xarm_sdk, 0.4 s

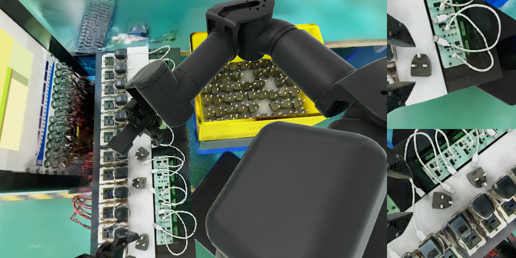R 389 26 132, 2 21 -98, 99 13 5, 54. L 182 323 79, -19 -14 -97, -51 86 -2, 57. Camera 164 40 817, 17 -20 -97, -76 -65 0
right.set_servo_cartesian([388.8, 26.4, 131.7, 177.0, -11.8, 98.2])
right.set_gripper_position(426)
left.set_servo_cartesian([182.0, 323.3, 79.4, -178.8, -13.4, -149.3])
left.set_gripper_position(452)

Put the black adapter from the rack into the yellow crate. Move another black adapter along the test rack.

right.set_servo_cartesian([392.9, 68.5, 91.4, 177.6, -12.5, 93.2])
right.set_gripper_position(435)
left.set_servo_cartesian([182.5, 323.4, 79.5, -178.8, -13.3, -149.3])
left.set_gripper_position(457)
